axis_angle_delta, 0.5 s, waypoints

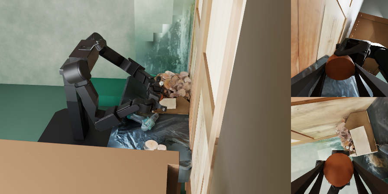R 472 -46 250, 40 90 -18, -23 -9 -97, 61. L 467 -38 250, 34 -94 5, -90 -31 31, 61. Camera 546 -1549 1284, -9 82 -56, 99 11 0

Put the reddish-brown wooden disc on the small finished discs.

right position: 0.0 0.0 0.0; gripper: 4.8
left position: 0.0 0.0 0.1; rotation: -0.26 -0.96 0.12 0.5; gripper: 8.5
